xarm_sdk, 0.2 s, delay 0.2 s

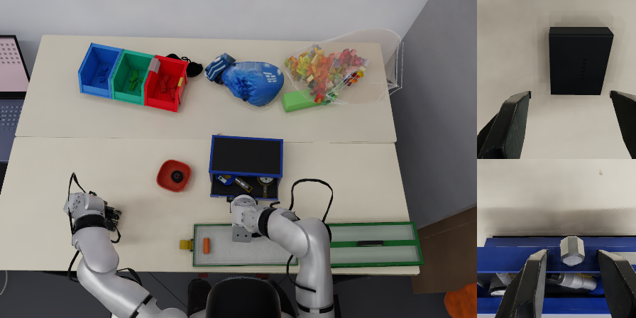R 323 -2 74, 43 -1 -90, 3 100 1, 34. L 274 365 56, 10 -5 -99, 21 98 -3, 55. Camera 63 20 1018, 37 0 -93, 3 -100 2
right.set_servo_cartesian([323.1, -1.7, 73.5, 179.6, 25.6, 178.1])
right.set_gripper_position(358)
left.set_servo_cartesian([273.6, 364.8, 55.7, -178.5, 6.3, 168.1])
left.set_gripper_position(576)

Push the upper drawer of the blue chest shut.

right.set_servo_cartesian([360.8, -3.6, 76.7, 179.7, 26.3, 178.2])
right.set_gripper_position(359)
left.set_servo_cartesian([269.5, 372.9, 56.8, -179.6, 5.2, 168.2])
left.set_gripper_position(579)
